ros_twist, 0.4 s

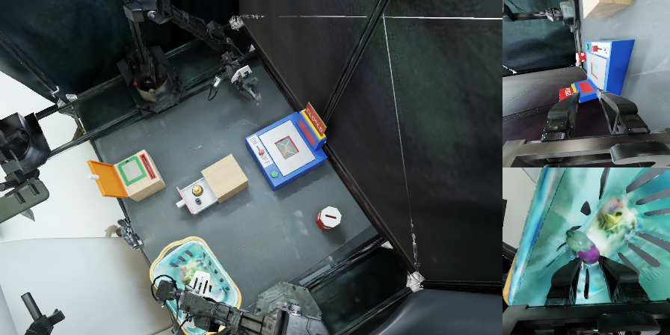R -196 -284 58, -2 2 -100, 71 70 0, 30. L 270 167 160, -1 -96 -29, 1 29 -96, 34. Camera -33 -301 1193, 15 26 -95, 86 -50 0

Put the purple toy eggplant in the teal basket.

right_twist: {linear: {x: 0.000, y: -0.001, z: -0.002}, angular: {x: -0.01, y: 0.01, z: 0.01}}
right_gripper: {position: 0.056}
left_twist: {linear: {x: 0.000, y: 0.000, z: 0.000}, angular: {x: 0.00, y: 0.00, z: 0.00}}
left_gripper: {position: 0.034}
